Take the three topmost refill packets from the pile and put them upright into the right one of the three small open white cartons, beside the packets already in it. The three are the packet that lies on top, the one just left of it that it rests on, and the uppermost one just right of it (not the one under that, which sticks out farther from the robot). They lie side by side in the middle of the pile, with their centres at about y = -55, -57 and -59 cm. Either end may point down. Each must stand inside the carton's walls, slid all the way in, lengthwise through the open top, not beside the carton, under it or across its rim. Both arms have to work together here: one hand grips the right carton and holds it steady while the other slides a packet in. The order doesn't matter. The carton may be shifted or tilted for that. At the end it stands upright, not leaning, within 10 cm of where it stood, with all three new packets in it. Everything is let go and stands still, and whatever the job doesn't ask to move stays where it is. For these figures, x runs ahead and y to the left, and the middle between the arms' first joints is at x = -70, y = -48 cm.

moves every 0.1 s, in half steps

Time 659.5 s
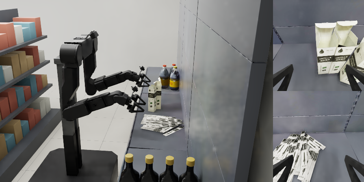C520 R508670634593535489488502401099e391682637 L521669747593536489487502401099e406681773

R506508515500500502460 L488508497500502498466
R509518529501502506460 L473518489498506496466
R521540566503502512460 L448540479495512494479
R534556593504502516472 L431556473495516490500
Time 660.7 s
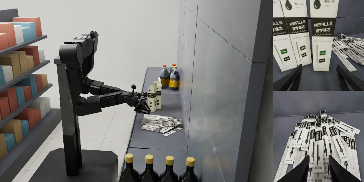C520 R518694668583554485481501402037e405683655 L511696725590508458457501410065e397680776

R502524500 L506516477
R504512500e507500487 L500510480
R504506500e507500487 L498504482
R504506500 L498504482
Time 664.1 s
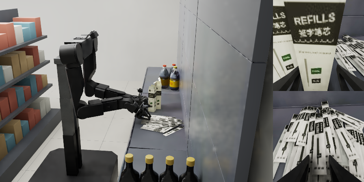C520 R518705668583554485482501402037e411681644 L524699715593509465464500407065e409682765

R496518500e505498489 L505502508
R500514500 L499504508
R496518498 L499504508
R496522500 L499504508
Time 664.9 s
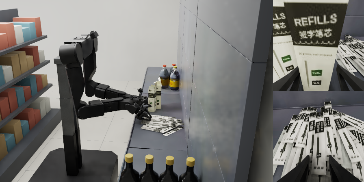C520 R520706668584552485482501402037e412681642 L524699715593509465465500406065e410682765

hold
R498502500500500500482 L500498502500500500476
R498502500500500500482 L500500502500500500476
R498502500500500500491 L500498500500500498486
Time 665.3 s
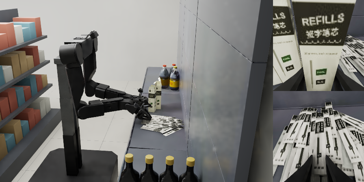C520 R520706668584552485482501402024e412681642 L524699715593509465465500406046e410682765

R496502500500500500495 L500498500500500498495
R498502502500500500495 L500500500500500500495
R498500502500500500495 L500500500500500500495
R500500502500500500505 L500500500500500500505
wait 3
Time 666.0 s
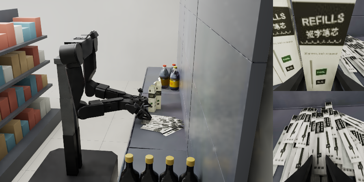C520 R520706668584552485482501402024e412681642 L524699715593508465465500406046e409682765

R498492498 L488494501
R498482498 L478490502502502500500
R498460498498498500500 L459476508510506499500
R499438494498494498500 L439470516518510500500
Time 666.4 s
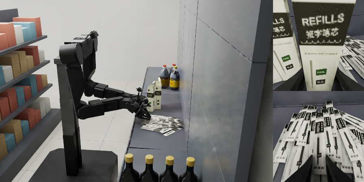C520 R518704668582555486483500401024e412681640 L520697715592511463462502407046e407682768

R497416492487476493500 L444466540540520496500
R493406491477462490500 L460464557555528492500
R489398487471450489500 L479462569562532493500
R489392489469444489500 L489464568564532495500
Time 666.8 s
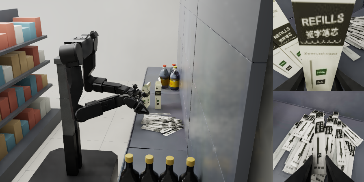C520 R515693667583556501512483402024e413676624 L512695725583529453445534424046e406676787

R487390491467440489500 L502470554564534501500
R485392496467440491500 L521468550565534505500
R482396498469440491500 L536466551563534507500
R482396498469440491500 L534472551561532510500
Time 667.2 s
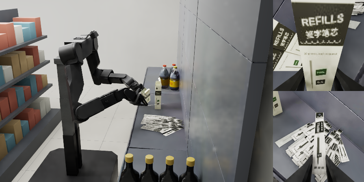C520 R511678666578558523551462423024e419662601 L514693735567559455426555462046e421665805

R477402496467442493500 L526478539547524505500
R479402496467442493500 L519484526530516503500
R478404498469440493500 L505496514514508503500
R477406496467440493500 L503498508
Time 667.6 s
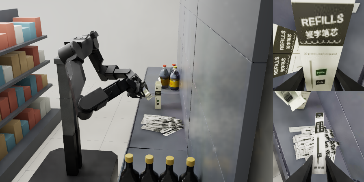C520 R506663665564566540577449462024e428643585 L516691738561568460422559480046e431659809

R479410492465442494500 L501500510
R477412496467442493500 L501502510
R482426500469448493500 L501500510
R486440501472452497500 L501500508
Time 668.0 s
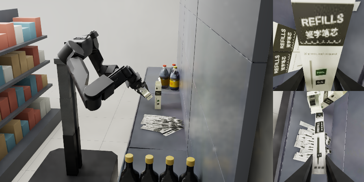C520 R500649665547575547582443509024e438626580 L516691739561568460422559481046e431659810

R496480521482470500500 L500500504
R514508537492490497500
R503532546
R499528544
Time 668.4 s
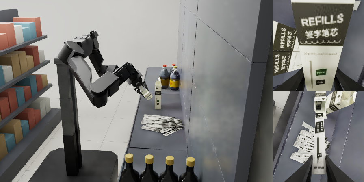C520 R501649670543577546580443520024e445623583 L516691739561568460422559481046e431659810

R502516518
R503508506
R500504504
R500504504
R500504504
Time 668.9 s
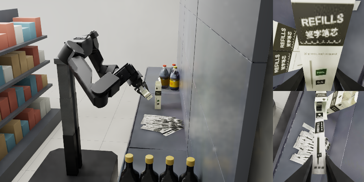C520 R501650671543578546580444520024e445624584 L516691739561568460422559481046e431659810

R500504504
R498504504
hold
hold
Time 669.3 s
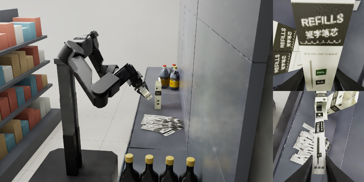C520 R501650672543578546580444520024e446624584 L516691739561568460422559481046e431659810

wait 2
R500502504
R503504508
R505508514
R505508514
R503508510
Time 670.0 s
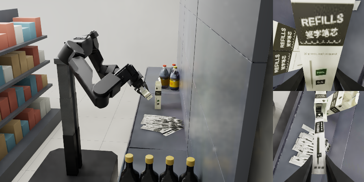C520 R502652674543578546580444520024e447626586 L516691739561568460422559481046e431659810

R503506508
R505508508
R505506510
R503506510
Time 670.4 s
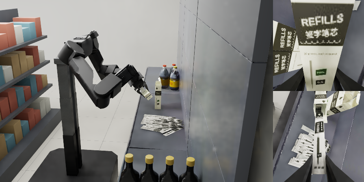C520 R503653676543578546580444520024e448627587 L516691739561568460422559481046e431659810

R503506512
R501508510
R501508510
R501508510
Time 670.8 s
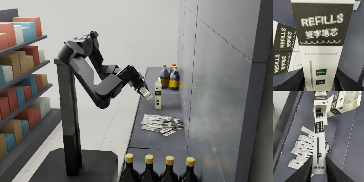C520 R503654678543578546580444520024e449628589 L516691739561568460422559481046e431659810

R503506510
R501506512
R501506512
R501506510
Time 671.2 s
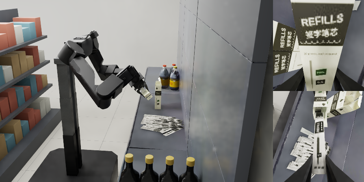C520 R504655680543578546580444520024e451629591 L516691739561568460422559481046e431659810

R501508510
R503508510
R501506510
R501506510
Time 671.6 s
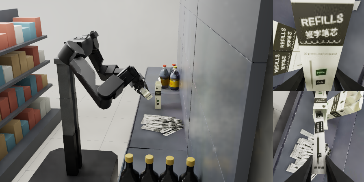C520 R504656682543578546580444520024e452630592 L516691739561568460422559481046e431659810

R503508510
R501508510
R501506510
R501506510
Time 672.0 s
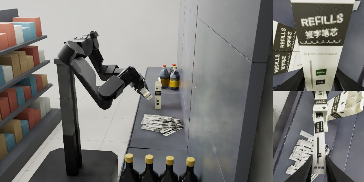C520 R504658684543578546580444520024e453631594 L516691739561568460422559481046e431659810

R503504506
hold
hold
hold
R501506508
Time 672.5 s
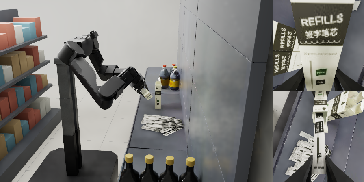C520 R505658685543578546580444520024e453632595 L516691739561568460422559481046e431659810

R502512518
R505524546
R507534562
R506542574
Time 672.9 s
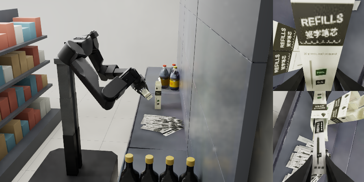C520 R506663694544577546580443520024e457636602 L516691739561568460422559481046e431659810

R506544574
R507542566
R506536558
R504524536
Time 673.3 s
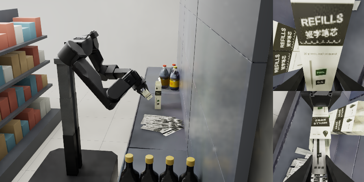C520 R508670706543578546580443520024e461641612 L516691739561568460422559481046e431659810

R502516520
R503506506500500500514
R500502502500500500505
R500500502
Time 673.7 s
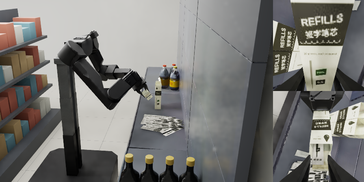C520 R508671707543578546580444520031e461642614 L516691739561568460422559481046e431659810

hold
hold
hold
hold
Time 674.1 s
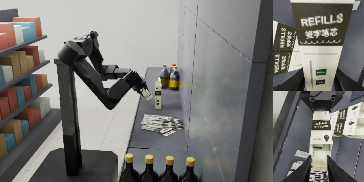C520 R508671708543578546580444520029e461642614 L516691739561568460422559481046e431659810

R495490490
R490480479
R487470451508510501508
R486460427514520499508
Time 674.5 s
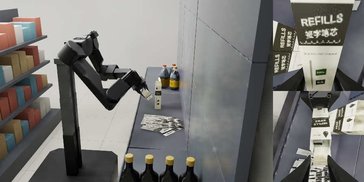C520 R507669703545577545582444514034e457643611 L516691739561568460422559481046e431659810

R498488402524542497505
R506514401536556498500
R505534399538564500500e369576460
R509534396538566500500e373570477
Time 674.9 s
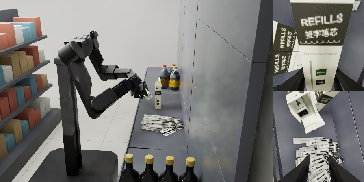C520 R511673683564567539577446466036e438653601 L516691739561568460422559481046e431659810

R516526400542568498500
R519526395540568498500
R518530408540568498500
R520536421538570498500
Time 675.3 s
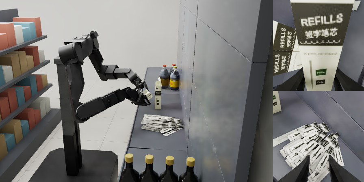C520 R515679663581556520546461420036e419665604 L516691739561568460422559481046e431659810

R515548470542568502500
R512550501542568502500
R512552521542564502500
R512554523540564502500
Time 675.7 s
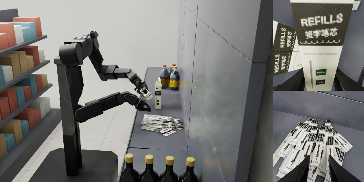C520 R518687662585552494500489401036e412677627 L516691739561568460422559481046e431659810

R509560509528548503500
R505566510519528504500
R499556492507514505500
R497548486503506506500
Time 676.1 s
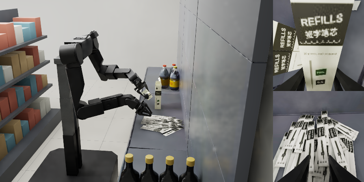C520 R520697664583554485483499402036e411681641 L516691739561568460422559481046e431659810

R497524490
R497510492
R499502494
R501502494
R501502494
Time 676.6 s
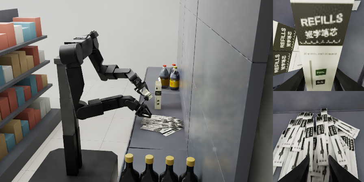C520 R519699664583554484482499402036e411681641 L516691739561568460422559481046e431659810

R501502494
R500500496
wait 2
R499506494500498500500
R499510492500496500500
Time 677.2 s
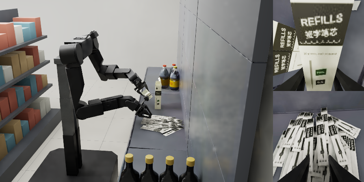C520 R520699664583554486483501401036e410681641 L516691739561568460422559481046e431659810

R499510492
R497516486498496500500
R497518486
R495516486
